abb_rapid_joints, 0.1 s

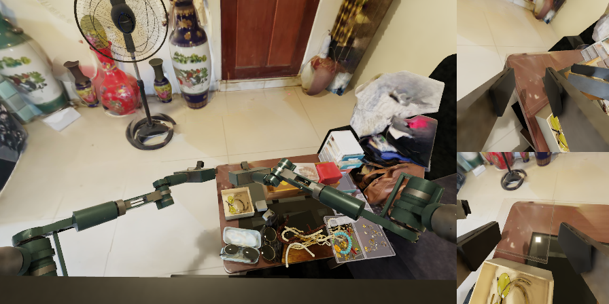R joints -52 88 26 -47 21 28 40, 635 -39 88, 58 36 -73, 32 -93 -20, 69. L joints -109 -83 153 -58 5 11 -70, 639 83 93, 57 -56 -61, -28 -82 50, 35. Torso joints 16. Base. Camera 108 0 914, 62 1 -79, 1 -100 0
T_ROB_R: MoveAbsJ [-52.2,88.1,26.0,-47.1,20.7,27.7,39.6], vmax, fine, tool0;
T_ROB_R: g_MoveTo 69.4;
T_ROB_L: MoveAbsJ [-108.9,-82.8,153.5,-57.9,5.1,11.0,-69.9], vmax, fine, tool0;
T_ROB_L: g_MoveTo 35.1;
Set_torso [16.1];
Set_base [0.0,0.0,0.0];

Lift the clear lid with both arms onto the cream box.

T_ROB_R: g_MoveTo 69.8;
T_ROB_L: MoveAbsJ [-107.9,-81.8,153.8,-59.5,4.2,9.5,-69.1], vmax, fine, tool0;
T_ROB_L: g_MoveTo 34.4;
Set_base [0.0,-0.1,0.0];
